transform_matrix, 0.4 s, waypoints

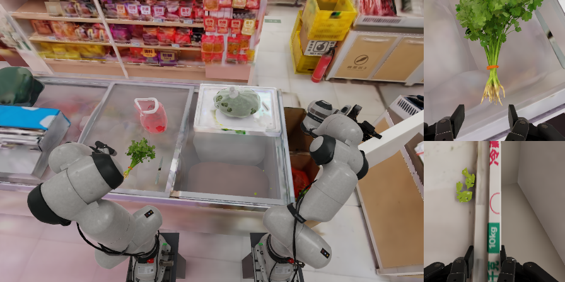R 445 -801 372, -71 -69 11, -5 21 98, 37. L 385 550 169, 23 -13 -97, -50 -87 0, 61. Camera -151 -2 1255, 55 1 -83, 0 -100 -1
right matrix: 0.699 -0.054 -0.713 0.445 -0.690 0.210 -0.692 -0.801 0.187 0.976 0.109 0.372; gripper: 0.037
left matrix: 0.835 -0.500 0.228 0.385 -0.484 -0.866 -0.127 0.550 0.261 -0.004 -0.965 0.169; gripper: 0.061

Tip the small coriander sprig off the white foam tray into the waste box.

right matrix: 0.769 -0.015 -0.640 0.487 -0.612 0.272 -0.742 -0.761 0.186 0.962 0.200 0.375; gripper: 0.000
left matrix: 0.835 -0.500 0.228 0.384 -0.484 -0.866 -0.128 0.550 0.261 -0.003 -0.965 0.169; gripper: 0.062
